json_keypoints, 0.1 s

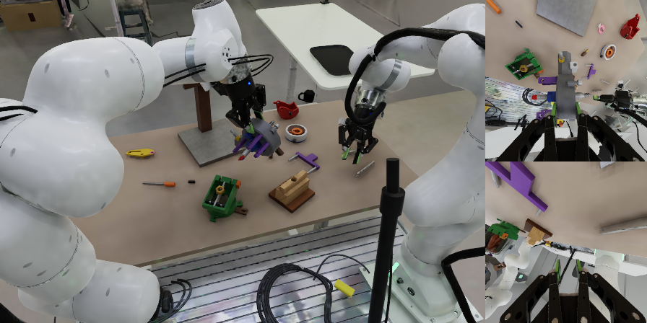R 318 -335 100, -57 53 -63, -38 -85 -37, 37. L 349 -22 273, -2 -33 -94, 54 -80 26, 41. Camera -397 231 834, 72 -21 -66, -28 -96 0
{"right": {"points": [386.2, -398.6, 175.4, 328.6, -310.8, 110.6, 307.0, -359.3, 89.4]}, "left": {"points": [351.3, 17.3, 386.2, 365.0, -46.4, 280.9, 332.1, 2.5, 264.8]}}

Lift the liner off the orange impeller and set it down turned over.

{"right": {"points": [386.2, -398.6, 175.3, 328.6, -310.7, 110.6, 306.9, -359.5, 89.2]}, "left": {"points": [350.8, 19.0, 379.2, 351.1, -37.7, 273.0, 342.3, -19.8, 265.5]}}
